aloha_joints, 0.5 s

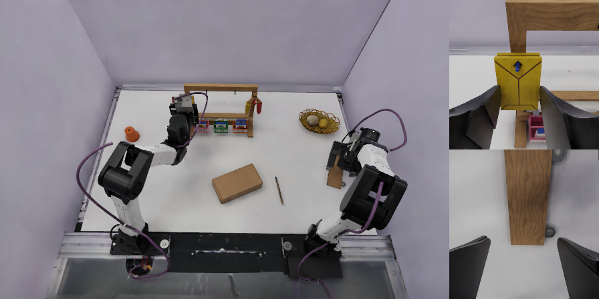R joints -29 92 59 -36 -3 -10, 284 -451 67, 32 -11 -94, -33 -94 0, 81. L joints -25 108 52 54 -23 0, 502 162 174, 100 0 -3, 0 -100 0, 50. Camera -149 10 974, 50 0 -87, 1 -100 1
[-0.428, 1.879, 0.914, 0.948, -0.409, -0.005, 0.55, -0.506, 1.614, 1.024, -0.631, -0.060, -0.177, 0.90]

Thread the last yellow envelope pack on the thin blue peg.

[-0.427, 1.875, 0.912, 0.953, -0.408, -0.004, 0.72, -0.517, 1.653, 0.988, -0.562, -0.061, -0.198, 0.89]
